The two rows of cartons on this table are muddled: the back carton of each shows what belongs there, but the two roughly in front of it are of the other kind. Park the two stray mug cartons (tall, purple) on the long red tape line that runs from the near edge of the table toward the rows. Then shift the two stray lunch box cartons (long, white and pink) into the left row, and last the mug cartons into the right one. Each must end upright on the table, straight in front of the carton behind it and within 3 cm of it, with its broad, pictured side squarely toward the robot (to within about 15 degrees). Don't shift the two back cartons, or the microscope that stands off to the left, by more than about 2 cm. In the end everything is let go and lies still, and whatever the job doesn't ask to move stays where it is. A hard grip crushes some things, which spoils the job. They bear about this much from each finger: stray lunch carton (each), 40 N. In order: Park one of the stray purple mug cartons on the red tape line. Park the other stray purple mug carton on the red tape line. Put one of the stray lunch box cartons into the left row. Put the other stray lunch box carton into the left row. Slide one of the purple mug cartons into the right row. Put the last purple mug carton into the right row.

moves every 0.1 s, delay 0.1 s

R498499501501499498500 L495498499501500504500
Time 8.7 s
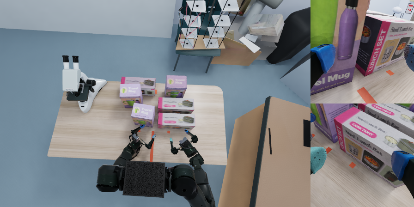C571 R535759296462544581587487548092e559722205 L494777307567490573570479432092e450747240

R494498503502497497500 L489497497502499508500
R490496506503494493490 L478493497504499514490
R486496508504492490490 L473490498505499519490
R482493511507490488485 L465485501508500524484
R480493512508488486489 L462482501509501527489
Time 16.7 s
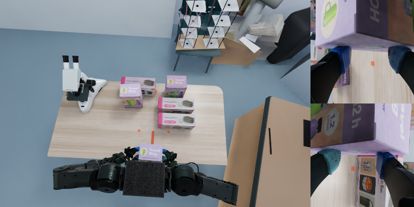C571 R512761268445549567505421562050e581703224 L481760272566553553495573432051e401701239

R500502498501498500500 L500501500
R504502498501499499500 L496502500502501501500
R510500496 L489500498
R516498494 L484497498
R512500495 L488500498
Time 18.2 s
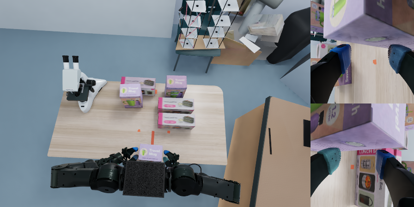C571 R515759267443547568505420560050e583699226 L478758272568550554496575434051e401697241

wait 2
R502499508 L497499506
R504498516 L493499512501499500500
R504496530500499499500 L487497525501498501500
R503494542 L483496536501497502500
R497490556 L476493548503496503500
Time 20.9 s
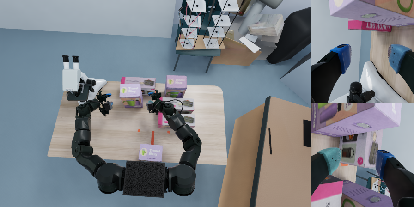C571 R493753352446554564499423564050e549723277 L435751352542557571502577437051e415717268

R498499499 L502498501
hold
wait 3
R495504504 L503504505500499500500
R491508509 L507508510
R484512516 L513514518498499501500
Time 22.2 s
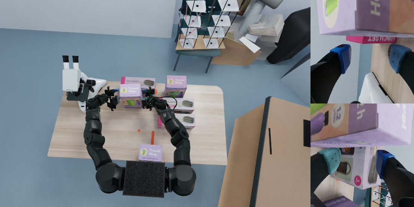C571 R482761361445554564499423564050e532718284 L445759363542558570503576436051e429716281

R484499502500498502500 L516502503500501499500
R483494497500496504500 L517497500500503496500
R486491496500497504500 L515493499500504496500
R486489496500497503500 L514491499501504496500
R486483495501497504500 L513486499501504496500
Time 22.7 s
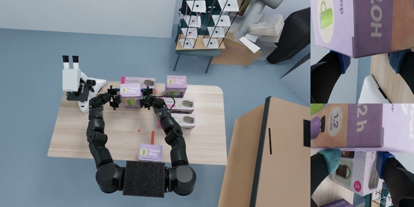C571 R480762362446555564498424565050e525716286 L447760364541559570502576435051e431716283

R485477496501496505500 L512481499501503496500
R485480496501496505500 L511483501502503497500
R485486497501497505500 L512490501502503497500
R485489497501497505500 L512493500502503496500
R485490497501497505500 L512494500502503496500
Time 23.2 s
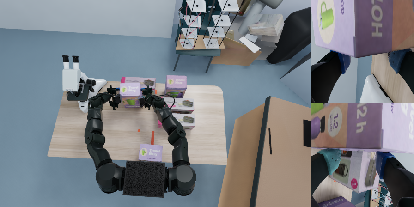C571 R480759362447556563497424565050e529716285 L447757364541560569502575434051e429716281

R485490497501497505500 L512494500501503496500
R485490497501497505500 L512494500501503496500
R486490497501497505500 L511494500501503497500
R487492497501497504500 L510495500501503497500
R487492497501497503500 L510496500501503497500
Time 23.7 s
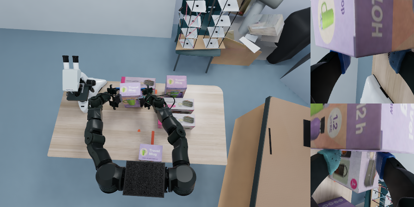C571 R480759362446555564499424565050e529716285 L448756364541559569502575434051e429716281

R488492496501497503500 L510497499501502498500
R488493496501497503500 L510497499501502498500
R488494496501496503500 L510497499500503497500
R488495496500497503500 L510498499500503497500
R488495496500497503500 L510498499500503498500
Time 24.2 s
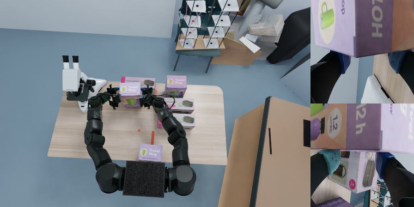C571 R480758362446555564499424565050e529716285 L447756364542558570503576435051e429716281

R488495496500497503500 L510497500500503498500
R488494496500497503500 L510497500500503498500
R489494496501497503500 L511497500501503498500
R489494496501497503500 L511497499501502498500
R489494496501497503500 L511498499501503498500
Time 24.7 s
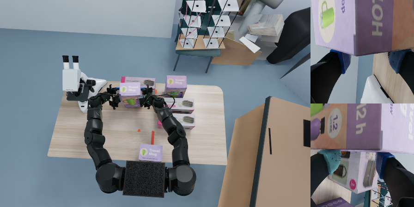C571 R480758362446555564499424564050e529716285 L447755364541559570503576435051e429716281

R488495496500497503500 L510497499500503497500
R488495496500497503500 L510499499500503497500
R488495496500497503500 L511498500500503498500
R488494496500497503500 L511497499500503498500
R488494496500497503500 L510497499501503498500
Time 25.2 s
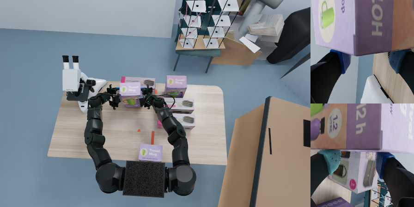C571 R480758362446555564499424565050e529716285 L447756364542558570503576435051e429716281

R488494496501497503500 L510497500501503498500
R488494496501497503500 L510498499500503498500
R488494496500497503500 L511498499500502498500
R489495496500497503500 L511498499500503498500
R488495496500497503500 L511497499501503497500
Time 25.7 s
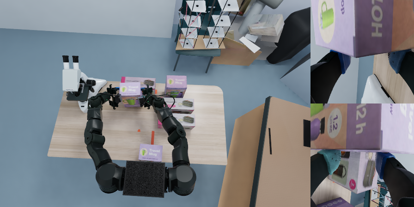C571 R480758362446555564499424564050e529716285 L447756364541559570502576435051e429716281

R488495496500497503500 L511498499500503497500
R488494496501497503500 L511498499500503498500
R488494496501497503500 L510498499500503498500
R488494496501497503500e499496502 L511497499501503498500
R489494489500496504500 L512497493501504497500
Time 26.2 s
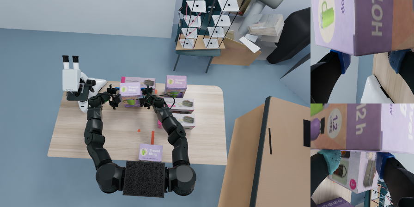C571 R480758362446554564501424565050e531717284 L447756364541559570502576435051e427717280

R491492483501494503500 L515497486500505496500
R494494469500492506500 L518496475500507494500
R496496459499491508500e533524479 L520497465500509493500
R499494448499489510500e538525472 L524497454500511492500
R501493441500489511500 L525496447500512492500
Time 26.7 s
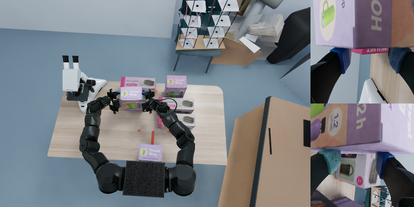C571 R483756352439551561500423564050e542722279 L450754354548555568502577436051e421720271

R504494438499489511500 L528495444500513491500
R504493438499488511500 L527496444500513492500e478492465
R507491440500489511500 L529496444500512492500e480487469
R509492440500489512500 L530497443499512492500
R514495441499489510500 L535497444499512492500
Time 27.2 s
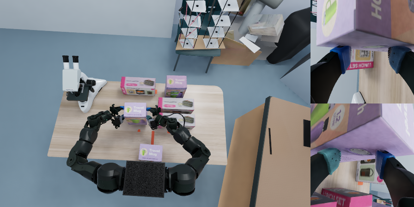C571 R490755326426541553502422563050e562726261 L459753329564549559499577436051e409719254

R517495442499490509500 L537497445498512492500
R522495446499492508500 L541496447499511492500
R524496447499493508500 L543498449498510493500
R523497455499494506500 L542498455498509493500
R520498461499495505500 L539498460498508494500
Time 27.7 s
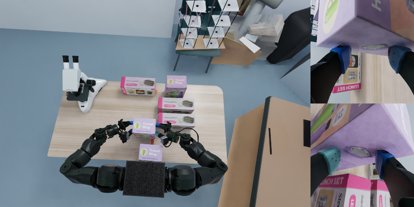C571 R504755302418534546503423563050e576717245 L474753307574545550497577436051e405714245

R513497470500495505500 L532498469499507494500
R509497475500496504500 L527498474499507494500
R502499482500496504500 L521499480500506495500
R498501485500496503500 L517502484499505496500
R496504490500497503500 L511505489500503497500
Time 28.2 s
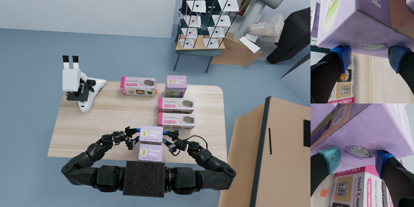C571 R512757292417533545504423564050e581709239 L483755298578543546496577436051e406716243

R495507492500497502500 L507508492499502498500
R495508494500497502500 L504509494499502499500
R496507495500498501500 L503508495500502500500
R500504496 L499506496500501500500
R504502496500499499500 L495504497500500501500
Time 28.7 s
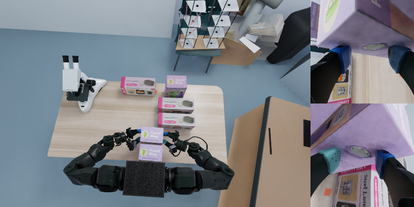C571 R513761292416532544504423563050e580710238 L483759297578543546496577436051e407718243

R510501495 L489502497
R516500495 L484500496
R515503497499501497500 L486503498500500503500
R512509498498501495500 L490506502500499504500
R511509500499501494500 L491508503500498505500
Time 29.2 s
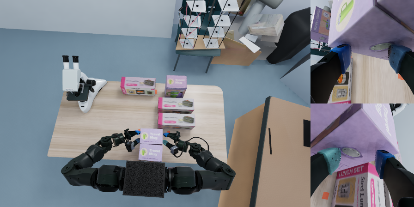C571 R514758290413527542507422562050e581709238 L482757295581539544497577436051e406716242

R510510501499502494500 L492508503500498505500
R511510501499502494500 L492508503500498505500
R511509501499502494500 L491508503500498505500
R508507500499501496500 L494506502500498504500
R504505500 L496505501500499503500
